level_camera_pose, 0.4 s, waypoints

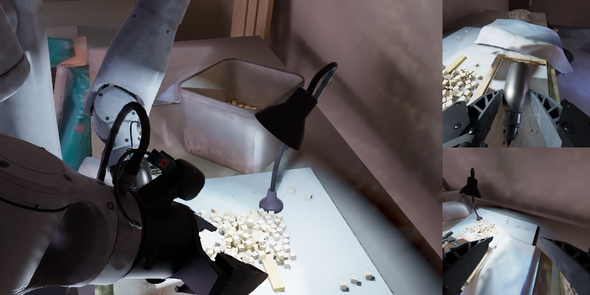R 12 370 416, 66 57 49, 59 1 -81, 82. L -116 622 697, 31 66 -69, -91 0 -41, 44. Camera 655, 0 51 86, 100 0 0
R503592354566557549559501419082 L471656424531566431409500459044

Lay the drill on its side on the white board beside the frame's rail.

L471659424531566431409500459002
